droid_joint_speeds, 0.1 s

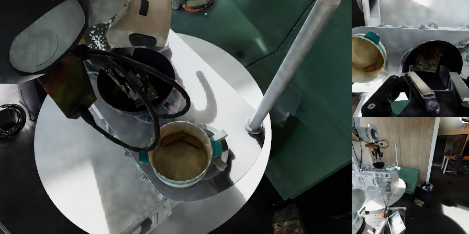R joints 5 9 -1 -92 6 107 13, 637 77 401, 10 11 -99, 17 98 13, 51. Camera 487 -178 805, 34 30 -89, 64 -77 -1

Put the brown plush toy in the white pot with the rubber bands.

[0.10, 0.24, 0.01, 0.32, -0.12, -0.13, 0.11, 0.41]
